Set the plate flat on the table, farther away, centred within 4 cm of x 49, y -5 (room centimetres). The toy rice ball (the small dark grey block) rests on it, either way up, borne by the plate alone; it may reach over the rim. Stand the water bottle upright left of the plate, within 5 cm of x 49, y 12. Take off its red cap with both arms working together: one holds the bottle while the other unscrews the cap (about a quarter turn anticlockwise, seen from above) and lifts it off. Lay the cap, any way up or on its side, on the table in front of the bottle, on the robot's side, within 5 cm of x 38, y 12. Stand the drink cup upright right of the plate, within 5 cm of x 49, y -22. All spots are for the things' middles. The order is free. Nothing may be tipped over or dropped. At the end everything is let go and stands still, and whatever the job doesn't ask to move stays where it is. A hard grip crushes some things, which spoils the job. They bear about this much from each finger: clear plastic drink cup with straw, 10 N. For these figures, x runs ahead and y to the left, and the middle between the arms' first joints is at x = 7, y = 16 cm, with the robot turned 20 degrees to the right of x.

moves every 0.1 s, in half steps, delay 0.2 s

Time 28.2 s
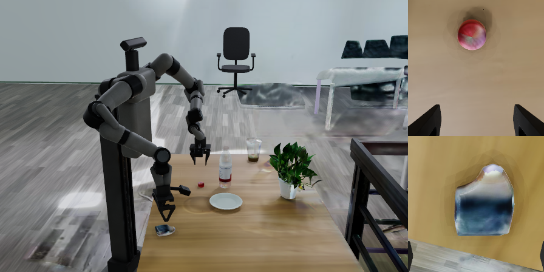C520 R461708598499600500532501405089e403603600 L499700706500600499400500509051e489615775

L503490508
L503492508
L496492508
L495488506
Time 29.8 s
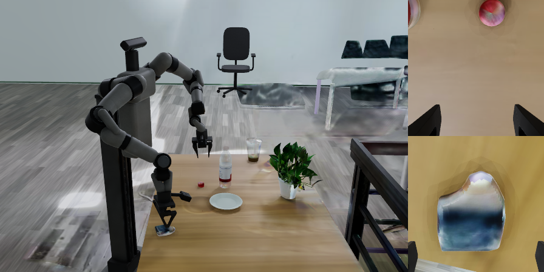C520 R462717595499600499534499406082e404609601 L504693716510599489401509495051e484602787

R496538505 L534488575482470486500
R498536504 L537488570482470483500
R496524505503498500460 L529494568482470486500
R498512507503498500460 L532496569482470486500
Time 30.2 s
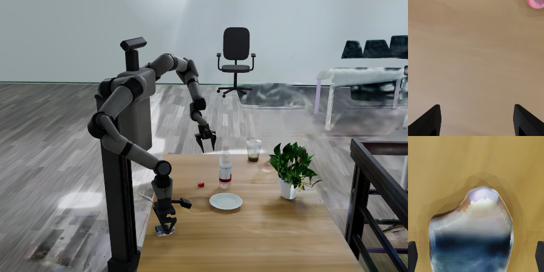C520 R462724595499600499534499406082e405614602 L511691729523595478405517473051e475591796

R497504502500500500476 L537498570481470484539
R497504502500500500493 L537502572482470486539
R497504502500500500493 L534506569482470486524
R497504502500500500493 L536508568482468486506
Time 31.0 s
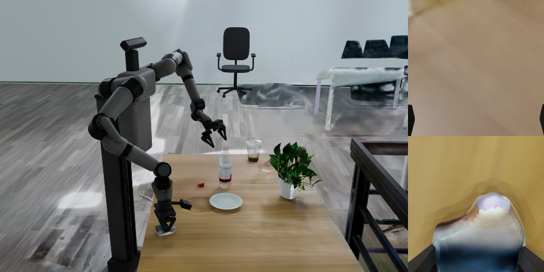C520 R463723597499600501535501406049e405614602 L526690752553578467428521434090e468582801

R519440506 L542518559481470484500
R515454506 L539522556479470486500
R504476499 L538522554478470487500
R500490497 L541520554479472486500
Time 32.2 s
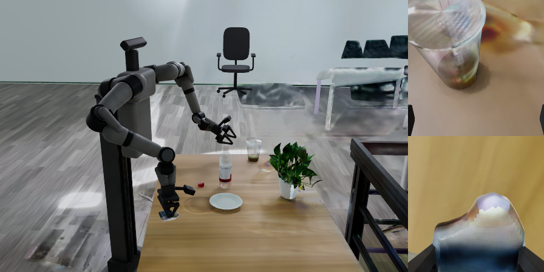C520 R466709599499600500535500406049e405606601 L548697781585548480474506404090e470600800

L506506511496494498500
L506506508495494496500
L506506508495494496500
L505506506494496499500e508506491
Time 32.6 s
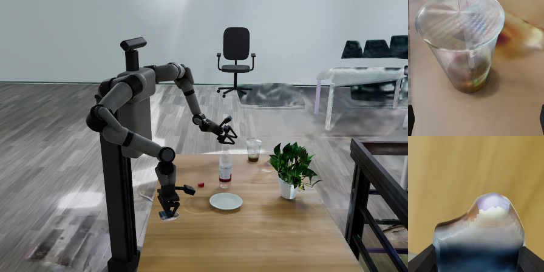C520 R466709599499600500535500406049e405606601 L550697783587545482478503403090e471603800

L506504508494496499500e508504491
L510498503
L512494496
L504498499
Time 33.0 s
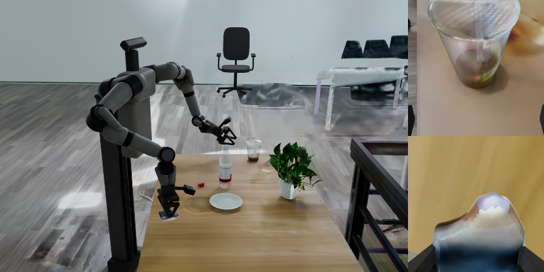C520 R466709599499600500535500406049e405606601 L550699785588545483480501402090e471604799

hold
hold
R513500510 L520508497
R524500522 L541516494
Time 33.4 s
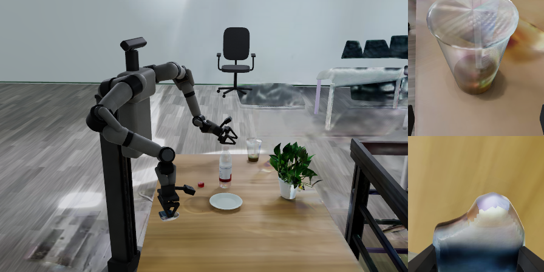C520 R466709599499600500535500406049e405607601 L550699785588545483480501402090e472605799

R548502541 L547520490
R560502550 L542524486
R553500540 L530520490
R552500539 L526514491
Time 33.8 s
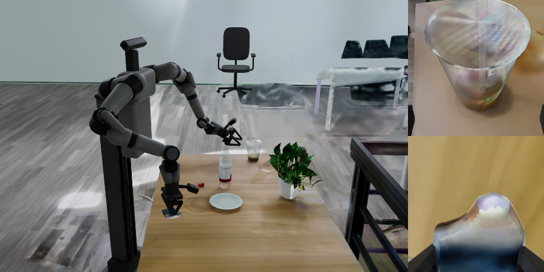C520 R472709606498600500535501406049e409611602 L559702784588544483481501402090e473610797

R554500539 L525514494
R566500551 L530512493
R570498553 L524508492
R567498550 L517506490
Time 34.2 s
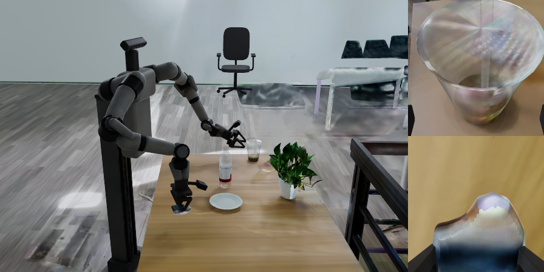C520 R481709614498600501535501406049e416619605 L565704784588544484482501402090e475614794

R566498551e559520526 L514506492
R564500549e562512526 L517506492
R566496551 L517504492
R566496555 L516504491
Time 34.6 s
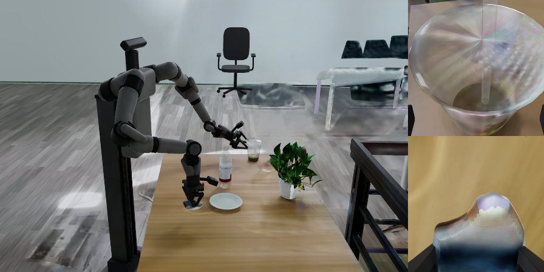C520 R493710622498600499535499406049e427625610 L568705783588544484482500402090e476616793

R563498558 L516504491
R564498555 L515502494
R564496552e564498539 L517502492
R565496554e566490541 L517502492
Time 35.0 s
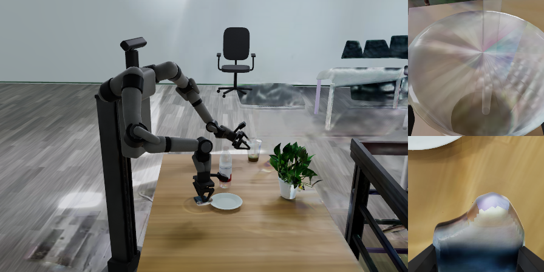C520 R504710633498600500535501406049e438628617 L572706782588544484482500402090e477618791

R566494555 L517502492
R566494558 L514504492
R564500559 L515504494
R562506559 L517504492
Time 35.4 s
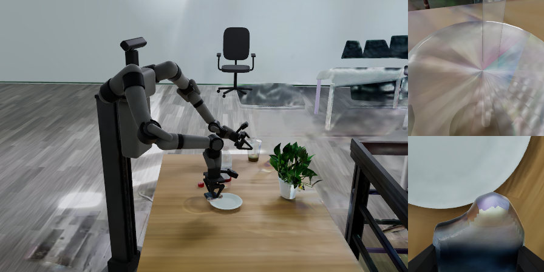C520 R516709642498600499534500406049e450627626 L575706782588544484482500402090e478620789

R561506562 L517502492
R544522549e552474556 L510500493
R527534532e536478545 L502500496
R513534518
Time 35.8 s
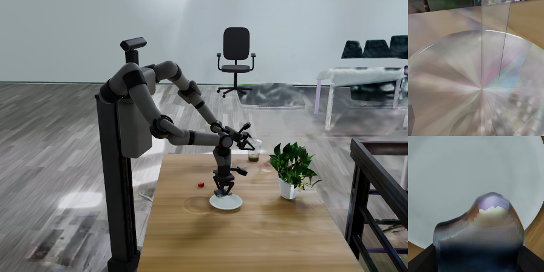C520 R526712650500600498535498406049e460625636 L578706781589543483482500402090e479621788

R509526516 L498504497
R510520517 L498504497
R506520515 L499502498
R501520512
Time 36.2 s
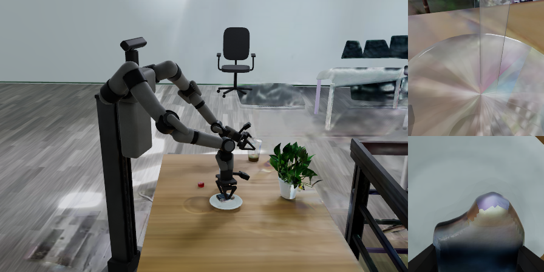C520 R528718651499600498535498406049e464623643 L578706781588544483481500402090e479621788

R500518510
R501516512
R501514512
R501514512
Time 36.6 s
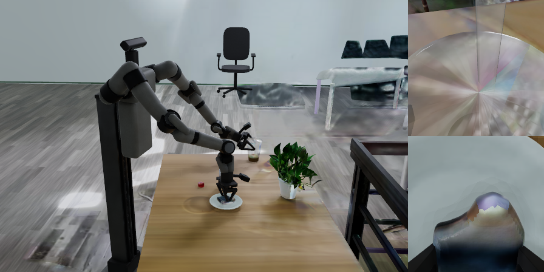C520 R528721651499600497535498406049e465623645 L578706781588544483481500402090e479621788

R500514513 Le507496492
R498514511 Le507496492
R500508513504500499518 L504496499
R501504512504500499518 L503496498
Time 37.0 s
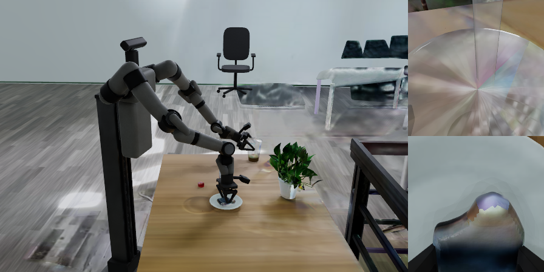C520 R528723651499600498535498406049e466623647 L577707781588545483480501402090e480621787

R500504510503500500511
R499504506
R499504508
R502502509
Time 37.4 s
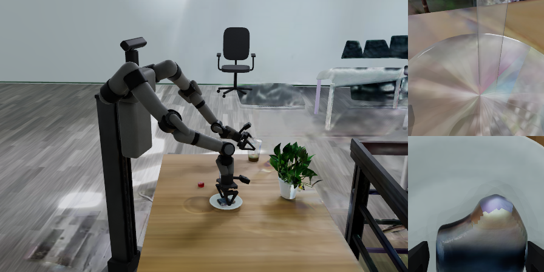C520 R528724652499600498535498406065e466624647 L578706781588544483481501402090e480620787

R500502507
hold
hold
hold
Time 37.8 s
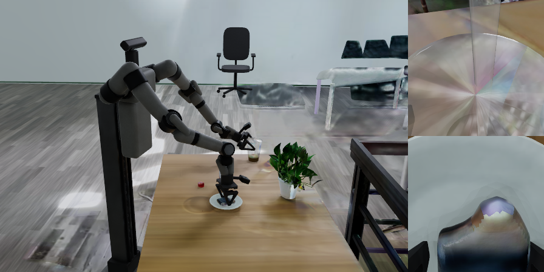C520 R528724653499600499535499406065e466624647 L578706780588544483481500402090e480620787

hold
R500474500 L501500502500500500487
R500450500 L500500500500500500487
R496434481 L500500500500500500494
R488430461
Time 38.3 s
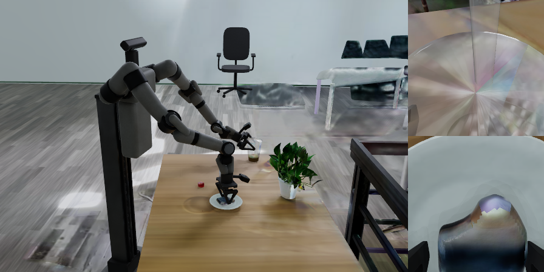C520 R528720656499600502535502406065e465624644 L578706781588544483481501402078e480620787

R487456462
R474474452496498501500
R459478446498496501500
R450478430494496502500e464466435
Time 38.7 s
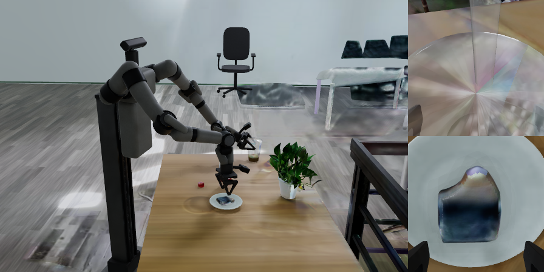C520 R526709652500600502536502407065e460621634 L578706781588544483481501402078e480620787

R452478423494498502500e464456439 L500492500
R459474426494498499500 L498486501
R460472430497498500500 L497480500
R452476436498496501500 L500474507
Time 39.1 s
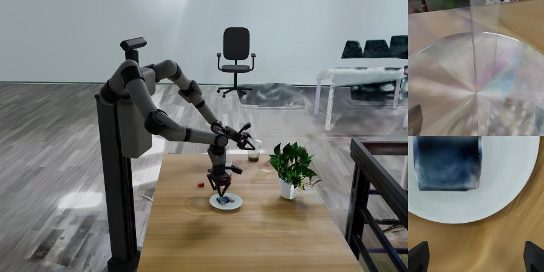C520 R517706641499600500539500408065e454617624 L577706780588544482480500402078e480620787

R449478436498496501500 L503470508
R452476436 L502472506
R454474435500498500500 L499466506
R452476436500496500500e458442467 L496460508
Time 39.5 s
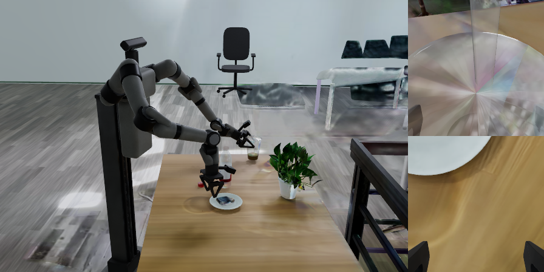C520 R508701628500600499542499409065e444608614 L577702779588544482480499402078e479615790

R451476434498496501500e458444471 L497454510
R455472434 L498460511
R456472435497496500500 L500466510
R454472435 L498472507
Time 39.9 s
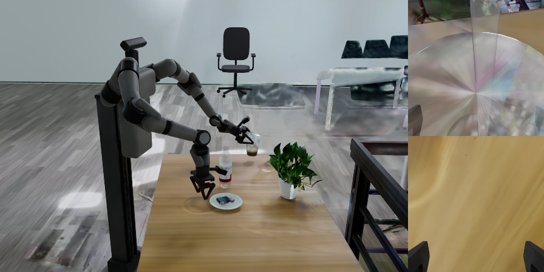C520 R499697618499600501545501411065e435599608 L575695780588545482480499402078e479609793

R453476438498496501500 L501480504
R461478444 L504488505
R468480454 L504494505
R474484465498498501500 L504494505
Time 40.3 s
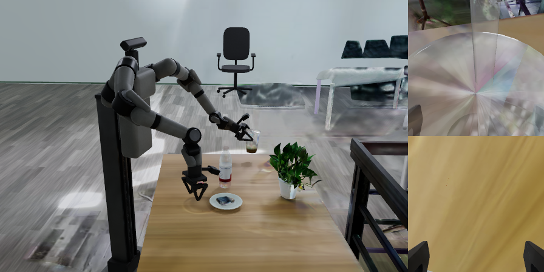C520 R491692607499600501548501412065e428591605 L574692780588545482480500402078e478606794

R483490478 L504494505
R487490482 L502494503
R485492484 L501496502
R483492480
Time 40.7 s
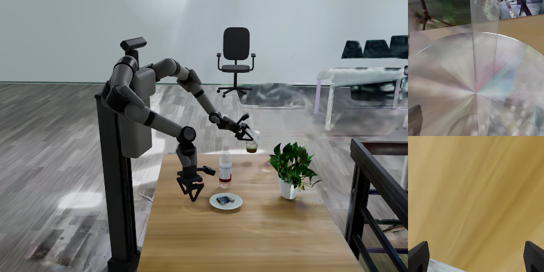C520 R487690603499600501549501413065e424588604 L575692781588545482480500402078e478606794

R484492482497500500500
R490492487
R490494487
R489494486
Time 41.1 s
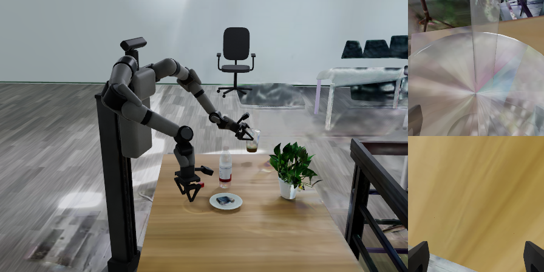C520 R485689600500600500549500413065e422586604 L575692781588544482480500402078e478606794

R486494485498498501500
R488494487 Le507496492
R494494492 Le507496492
R495496494 L506496501
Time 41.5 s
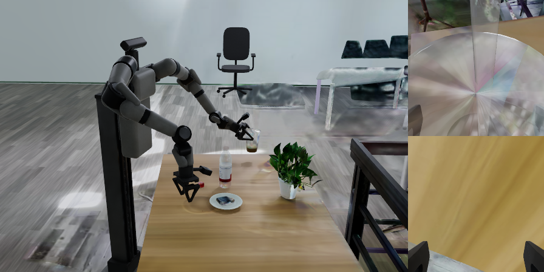C520 R484689598499600500550500413065e421585604 L574692781588544483481500402078e478606794

R495498496 L506496495
R495498496 L498506497
R495498496 L494508499
R495498496 L496504501
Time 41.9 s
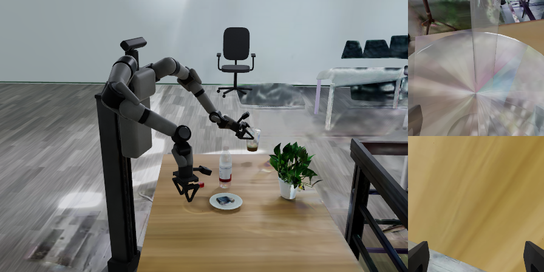C520 R484689598500600500550500413065e420585604 L575691781588544483481500402078e479605793

R498498497
hold
hold
hold
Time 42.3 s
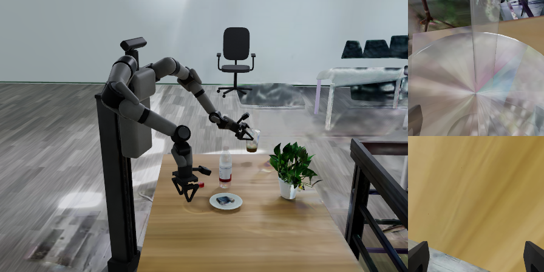C520 R483688598499600499550500413065e420585604 L575691781588544483481501402078e478604794

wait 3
L492480486500504500500
L485462474500506500500
L479434458500510497500
L475416454502512496500
L471410442503516498500
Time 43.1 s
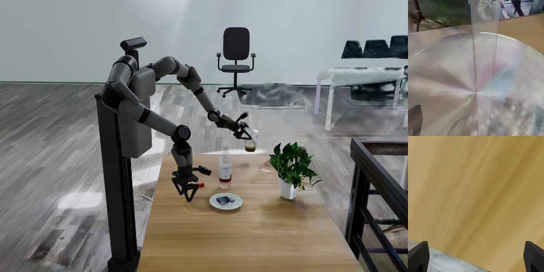C520 R483688598499600499550500413065e420585604 L571686775587545478476499403078e477598795

L470412433503516498500
L476432435503514498500
L483454440503512500500
L482468443503512500500
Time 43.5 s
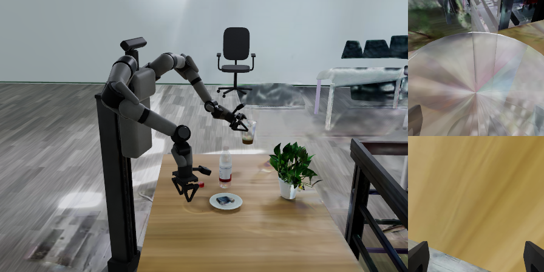C520 R483688598499600499550500413065e420585604 L565669760584543468465499406078e473587797

L488478461503508500500
L493484458503506500500
L491488444503508500500
L486486425502512499500
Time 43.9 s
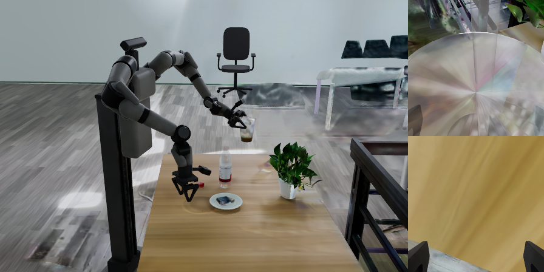C520 R483688598499600499550500413065e420585604 L563664752582544464460500408078e472583797

L491492444502510499500
L493496448502508499500
L493500438503508500500
L493498420500512500500
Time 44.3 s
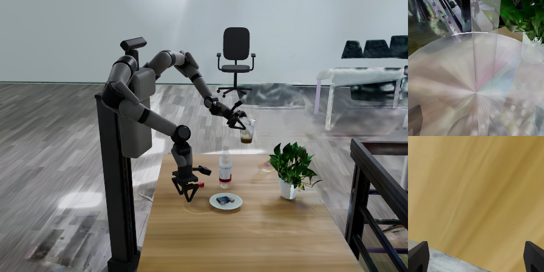C520 R483688598499600499550500413065e420585604 L562662740580544459454500411078e474584796

L493498440500510500500
L498496447502508499500
L499496438503508498500
L497494420500510497500
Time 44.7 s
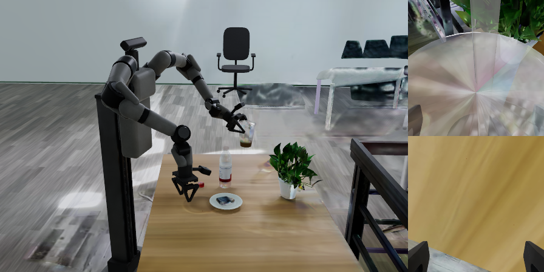C520 R483688598499600499550500413065e420585604 L560663729576545454448499414078e477588794

L497494442500508497500
L496494445500508497500e520506477
L498496437502508499500e528500467
L497494420502510499500
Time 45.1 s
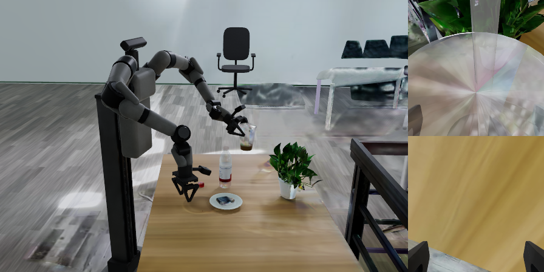C520 R483688598499600499550500413065e420585604 L559663716574544449443500418078e482590790

L504484439499508496500
L507480440498506494500e528478451
L504488435499506496500
L496492418500512497500
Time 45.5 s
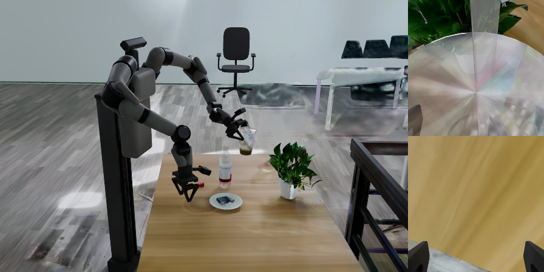C520 R483688598499600499550500413065e420585604 L558663704570544445438499421078e488587781

L501478432498510497500
L501488442499506498500
L497504442503506500500
L491502422502512499500
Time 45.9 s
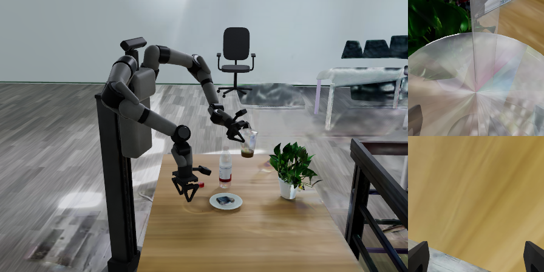C520 R483688598499600499550500413065e420585604 L558662692567544440434499425078e493585771

L495490436498508497500
L499494446499506498500
L498500441502508499500
L494500425503510500500
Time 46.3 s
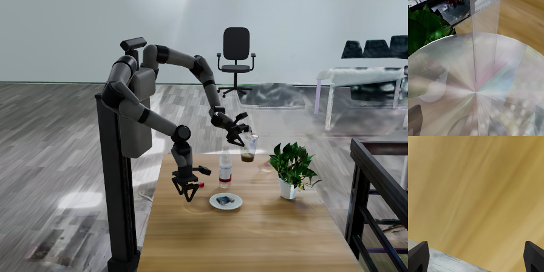C520 R483688598499600499550500413065e420585604 L557662679564543436429500429078e496586763

L491500442500508500500
L491504444500508500500
L494510442501508502500
L489508426501510502500
